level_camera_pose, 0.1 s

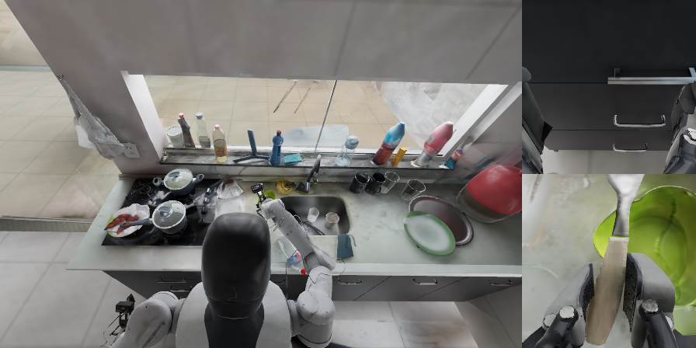R 33 1046 729, -20 71 68, 91 -11 39, 23. L -559 1225 266, 0 20 98, 100 0 0, 100. Camera 1291, 2 74 67, 100 -3 0
R508761432480571568591489539023 L360806317500520598600500500100

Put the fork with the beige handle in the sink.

R526762429475570567587486548000
